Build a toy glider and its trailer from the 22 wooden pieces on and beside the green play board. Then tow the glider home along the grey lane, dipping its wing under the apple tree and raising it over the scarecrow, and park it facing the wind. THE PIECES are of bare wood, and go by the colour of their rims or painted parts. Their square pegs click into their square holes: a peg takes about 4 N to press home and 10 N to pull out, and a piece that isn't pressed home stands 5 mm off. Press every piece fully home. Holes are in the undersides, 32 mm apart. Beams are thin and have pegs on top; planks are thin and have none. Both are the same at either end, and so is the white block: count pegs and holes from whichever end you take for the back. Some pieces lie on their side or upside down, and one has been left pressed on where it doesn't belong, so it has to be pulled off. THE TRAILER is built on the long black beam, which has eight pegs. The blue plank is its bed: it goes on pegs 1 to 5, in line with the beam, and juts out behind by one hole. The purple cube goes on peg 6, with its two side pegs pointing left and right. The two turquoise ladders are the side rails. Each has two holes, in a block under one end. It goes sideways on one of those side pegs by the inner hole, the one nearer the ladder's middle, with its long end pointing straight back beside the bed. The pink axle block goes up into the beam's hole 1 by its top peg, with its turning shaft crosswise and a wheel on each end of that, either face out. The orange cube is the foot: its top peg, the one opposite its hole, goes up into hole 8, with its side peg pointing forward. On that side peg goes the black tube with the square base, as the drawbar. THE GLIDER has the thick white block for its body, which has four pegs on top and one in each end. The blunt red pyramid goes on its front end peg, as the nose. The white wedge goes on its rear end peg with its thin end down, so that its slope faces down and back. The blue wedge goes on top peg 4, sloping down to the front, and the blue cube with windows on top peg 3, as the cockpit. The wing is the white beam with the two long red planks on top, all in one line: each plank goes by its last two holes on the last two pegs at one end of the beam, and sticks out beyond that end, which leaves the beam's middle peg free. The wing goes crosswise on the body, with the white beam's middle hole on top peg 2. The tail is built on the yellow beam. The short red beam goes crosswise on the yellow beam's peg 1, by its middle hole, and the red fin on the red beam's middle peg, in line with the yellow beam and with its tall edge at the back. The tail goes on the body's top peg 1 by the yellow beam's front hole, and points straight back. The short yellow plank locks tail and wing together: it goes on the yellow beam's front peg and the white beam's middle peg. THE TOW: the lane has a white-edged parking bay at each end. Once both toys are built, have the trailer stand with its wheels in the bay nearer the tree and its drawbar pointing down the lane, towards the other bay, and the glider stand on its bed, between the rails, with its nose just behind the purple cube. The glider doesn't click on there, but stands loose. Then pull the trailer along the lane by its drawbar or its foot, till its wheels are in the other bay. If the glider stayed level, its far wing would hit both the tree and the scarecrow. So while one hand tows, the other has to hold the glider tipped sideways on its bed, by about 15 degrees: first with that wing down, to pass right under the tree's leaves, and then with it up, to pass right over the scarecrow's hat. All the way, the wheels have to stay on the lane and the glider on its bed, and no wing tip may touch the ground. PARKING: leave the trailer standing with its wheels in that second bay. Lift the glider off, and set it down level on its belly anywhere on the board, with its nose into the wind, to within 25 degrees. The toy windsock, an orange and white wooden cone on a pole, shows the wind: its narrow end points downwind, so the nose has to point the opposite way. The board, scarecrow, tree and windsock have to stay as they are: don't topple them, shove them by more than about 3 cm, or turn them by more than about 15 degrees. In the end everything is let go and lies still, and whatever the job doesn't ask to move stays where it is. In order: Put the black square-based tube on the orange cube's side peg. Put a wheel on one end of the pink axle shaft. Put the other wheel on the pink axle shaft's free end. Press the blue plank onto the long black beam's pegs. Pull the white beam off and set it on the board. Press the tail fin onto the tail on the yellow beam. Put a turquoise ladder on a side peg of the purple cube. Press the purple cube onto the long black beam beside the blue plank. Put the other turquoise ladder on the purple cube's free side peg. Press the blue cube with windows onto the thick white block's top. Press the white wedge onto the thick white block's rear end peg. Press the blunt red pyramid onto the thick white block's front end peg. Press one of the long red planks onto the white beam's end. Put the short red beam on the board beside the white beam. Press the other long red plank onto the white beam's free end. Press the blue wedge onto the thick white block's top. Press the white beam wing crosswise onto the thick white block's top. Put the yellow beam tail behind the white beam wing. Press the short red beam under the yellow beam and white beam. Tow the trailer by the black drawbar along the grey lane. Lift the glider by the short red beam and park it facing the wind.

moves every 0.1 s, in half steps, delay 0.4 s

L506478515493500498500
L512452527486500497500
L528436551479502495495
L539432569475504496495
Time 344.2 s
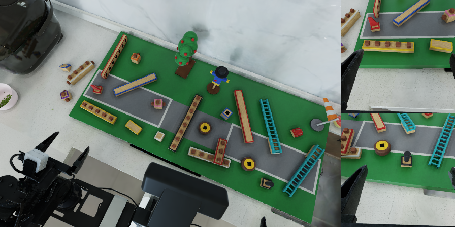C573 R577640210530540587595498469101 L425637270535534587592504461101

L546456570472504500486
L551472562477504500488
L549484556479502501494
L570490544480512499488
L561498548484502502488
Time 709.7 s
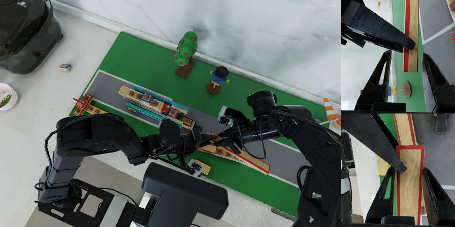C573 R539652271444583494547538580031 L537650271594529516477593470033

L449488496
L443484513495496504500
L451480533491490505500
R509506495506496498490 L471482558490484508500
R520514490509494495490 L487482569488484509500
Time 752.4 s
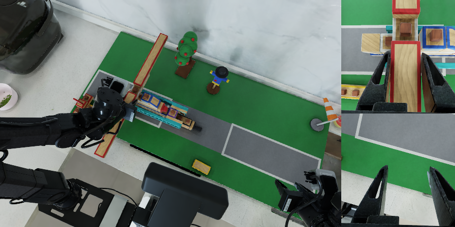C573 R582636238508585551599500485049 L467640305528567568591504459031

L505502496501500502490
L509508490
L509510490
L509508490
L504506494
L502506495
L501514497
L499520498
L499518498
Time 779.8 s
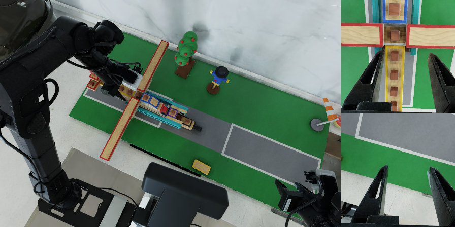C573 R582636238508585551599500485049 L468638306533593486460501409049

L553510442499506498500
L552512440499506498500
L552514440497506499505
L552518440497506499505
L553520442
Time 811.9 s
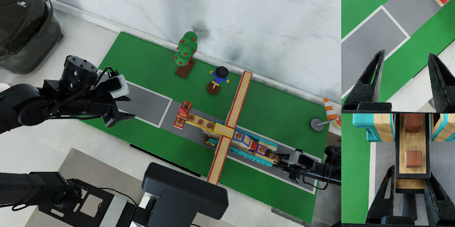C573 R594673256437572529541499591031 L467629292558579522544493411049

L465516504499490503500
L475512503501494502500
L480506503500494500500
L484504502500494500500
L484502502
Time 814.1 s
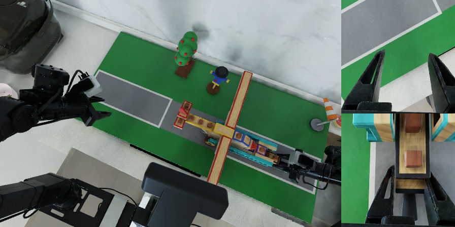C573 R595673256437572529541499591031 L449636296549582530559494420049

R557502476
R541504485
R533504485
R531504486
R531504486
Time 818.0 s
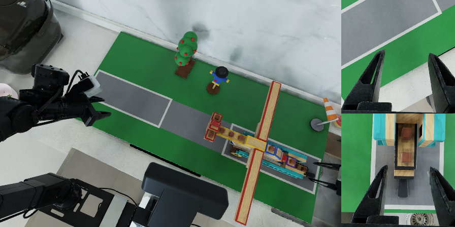C573 R619654246445577532538489592049 L449636296549581530559494420049

R418448531506496504505
R425462528503498507505
R433472525501498508500
R431482528500496513500
R428486531499498515500
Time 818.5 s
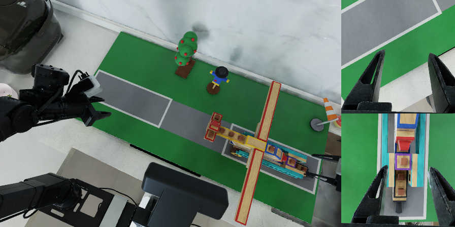C573 R600638253446577534538487591052 L449636296549581530559494420049

R428492531499498513500
R433502527498496511500
R442508522498496511500
R453512518495498510500
R463510514497498510500
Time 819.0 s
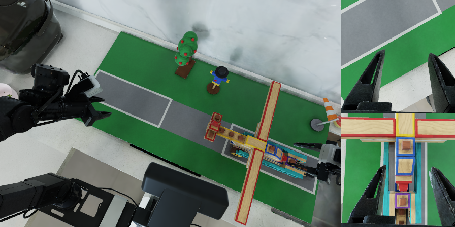C573 R586635260438572533540493591053 L449636296549581530559494420049

R472506511498498507500
R477508507
R479508506499498503500
R480506503
R482504504499498503500
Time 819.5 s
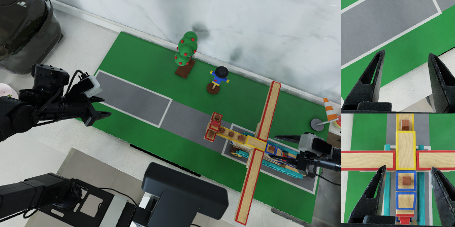C573 R576637264433567531540498592053 L449636296549581530559494420049

R482504504
R482504504499498503500
R484504502
R490502502
R494500500
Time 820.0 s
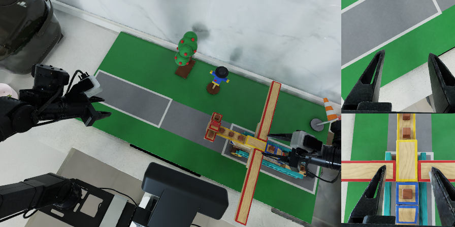C573 R572639266431566529539500592053 L449636296549581530559494420049

R496498500
R496498500
R496498500
hold
hold
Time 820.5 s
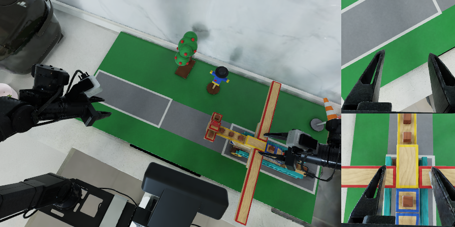C573 R571640266430566529539500592053 L449636296549581530559494420049

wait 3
R489510506
R479518512503502501500
R473524512
R470524511
R476522509
R479518506
R488512502
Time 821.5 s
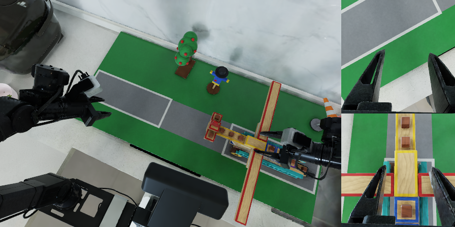C573 R568642269430565530540500592053 L449636296549581530559494420049

R492508501
R498504501500500500460
R498502501500500500460
R500502500500500500461
R501502502501500497470
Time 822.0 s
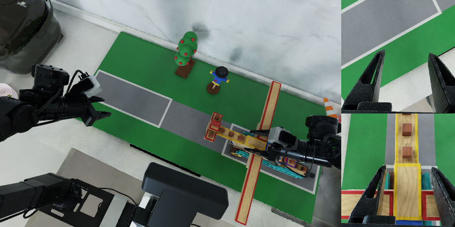C573 R563646270430565530539500592053 L449636296549581530559494420049

R501502502501500497470
R501502502502500499470
R501474502
R501446502
R490438508496502495490
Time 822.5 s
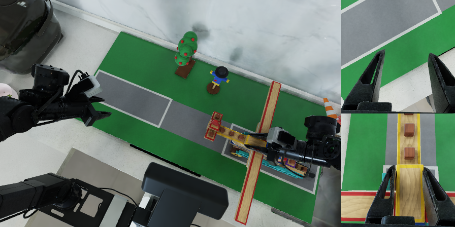C573 R563646270431565530539499592031 L449636296549581530559494420049

R478440515493502488490
R458466520489504483490
R446490522486508480490
R438506529488512479490
R435510537492516479490
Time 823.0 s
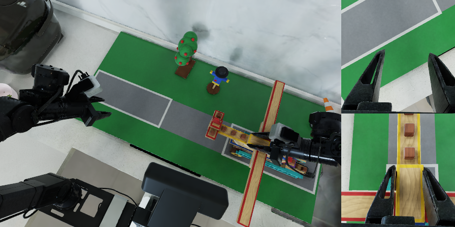C573 R561640271437573526543505590031 L449636296549581530559494420049

R455506528498508488490
R453504528502508493490
R450508538501518487490
R448506537505514490490
R441504537506514493490
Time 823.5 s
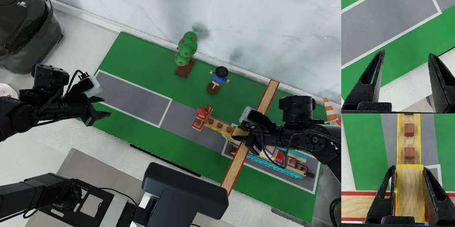C573 R549643277454586523555506583031 L449636296549581530559494420049

R443504543508520493490
R440502544509518495490
R436500539509518496490
R433498542514520497490
R434496540515518499490
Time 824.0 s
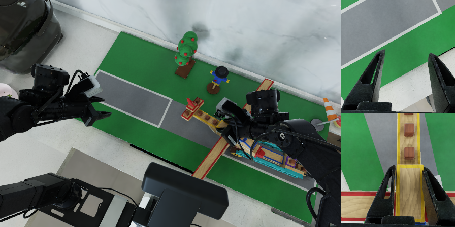C573 R539647285468590530568499573031 L449636296549581530559494420049

R432494536514520503490
R430494537517522504490
R434492533517518504490
R432492530515520507490
R431492532518524508490
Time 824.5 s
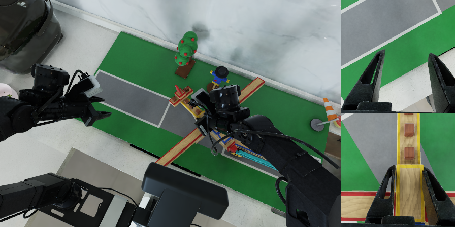C573 R525650293479589541581492558031 L449636296549581530559494420049

R436488528517518506490
R434490525516518509490
R431490528520524514490
R445488523518518513490
R441494518516518513490
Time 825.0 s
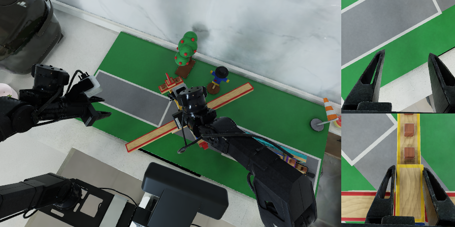C573 R509652300486583555591488541031 L449636296549581530559494420049

R441494524519524516490
R451490518516516513490
R459500511512512510490
R470502516515516511490
R467504515514516514490
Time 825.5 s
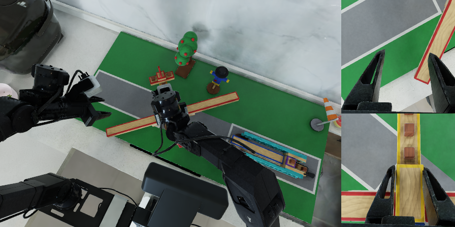C573 R496654305492574567598493520031 L449636296549581530559494420049

R475502507511510511490
R485502506507504506490
R496498508506502504490
R499496509506502504490
R500498506
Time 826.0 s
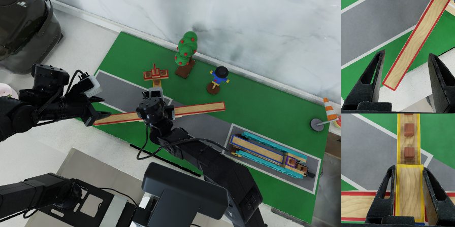C573 R488660306494568573600498510031 L449636296549581530559494420049

R501500508
R503500507
R501500508
R501494508
R502488510
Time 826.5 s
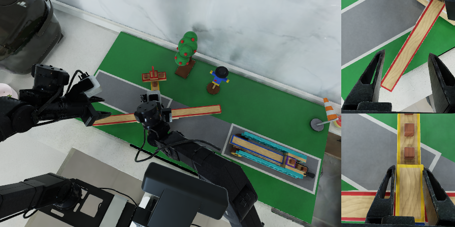C573 R487663306494568573600499509031 L449636296549581530559494420049

R504484509
R504484509
R504484509
R504484509
R503486507
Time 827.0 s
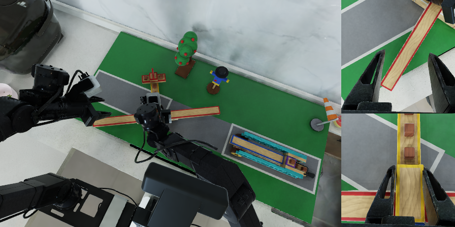C573 R486665305494567574600499509031 L449636296549581530559494420049

R502486506
R500488504
R499492503
R501496502
hold
hold
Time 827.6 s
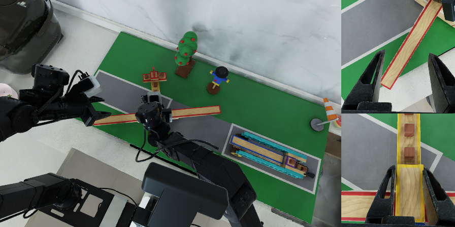C573 R487664307494567574600500508031 L449636296549581530559494420049

hold
hold
hold
R499504503497500499490
R499510503495500498490
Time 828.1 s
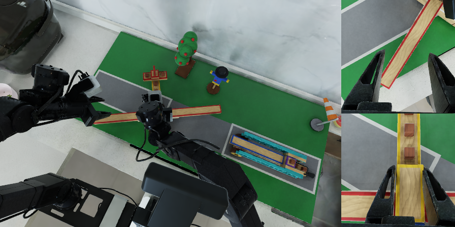C573 R487663307494566575600500508031 L449636296549581530559494420049

R497512503
R497518499
R499516498
R499512498
R499508498
R499508496
R499508496
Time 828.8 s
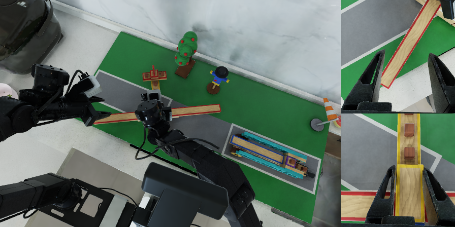C573 R487664307494567574600499509031 L449636296549581530559494420049

R499508498
R500506500
hold
hold
hold
R500500500500500500519
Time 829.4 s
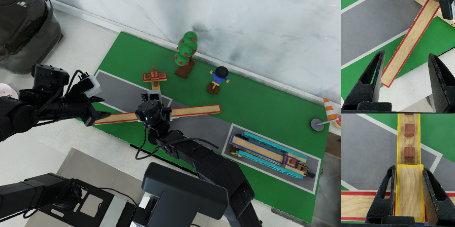C573 R487665307494568573600499508031 L449636296549581530559494420049

R500500500499500498519
R500500500497500499516
R500510494
R500512494
R500510494
R500508496
R500486478
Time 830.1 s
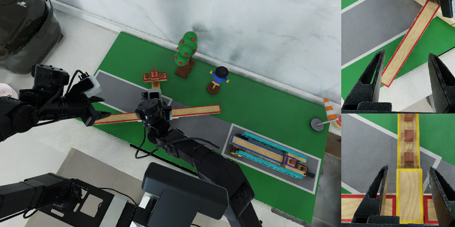C573 R487663308494567574600500508049 L449636296549581530559494420049

R502464459500500500500
R499432451
R498408454
R501418468
R502434476
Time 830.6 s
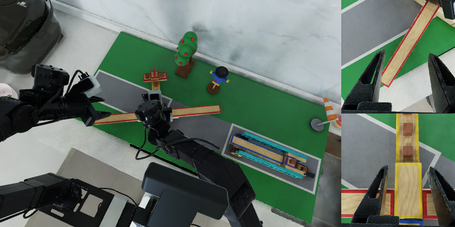C573 R488663304495569572600499508049 L449636296549581530559494420049

R501466487
R498486494
hold
hold
hold
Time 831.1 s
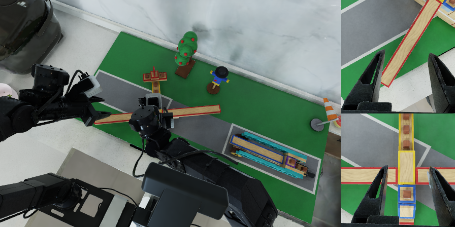C573 R488647297494568573600500508049 L449636296549581530559494420049

hold
hold
hold
hold
hold
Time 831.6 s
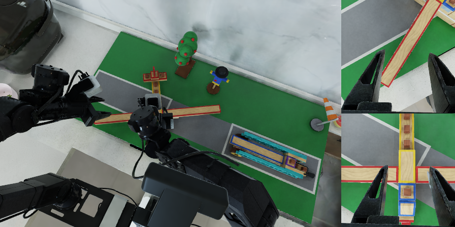C573 R488646297494568573600500508049 L449636296549581530559494420049

hold
hold
hold
hold
hold
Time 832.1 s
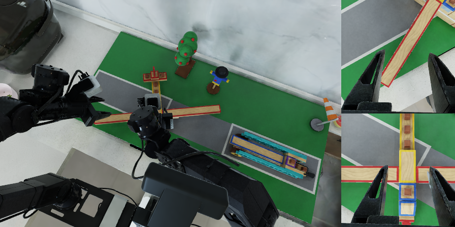C573 R488646296494568573600500508049 L449636296549581530559494420049

done
